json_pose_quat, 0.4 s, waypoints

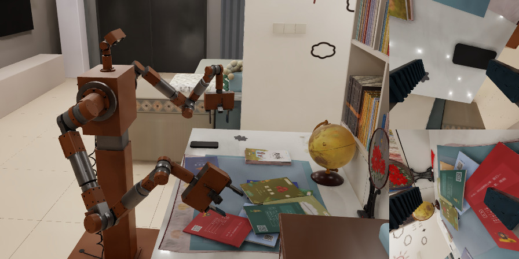R 571 -450 141, 77 23 -60, -58 -14 -80, 88. L 468 411 153, 1 0 -100, -97 -26 -1, 88. Base. Head 0 52. Camera 602 -1717 877, -12 93 -34, 99 12 0
{"right": {"position": [0.571, -0.450, 0.141], "rotation": [0.364, -0.707, 0.546, -0.263], "gripper": 0.088}, "left": {"position": [0.468, 0.411, 0.153], "rotation": [0.001, -0.794, 0.608, -0.003], "gripper": 0.088}, "base": [0.000, 0.000, 0.000], "head": [0.001, 0.908]}

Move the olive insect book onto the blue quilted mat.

{"right": {"position": [0.610, -0.298, 0.124], "rotation": [0.375, -0.686, 0.546, -0.300]}, "left": {"position": [0.468, 0.412, 0.153]}, "head": [0.000, 0.905]}
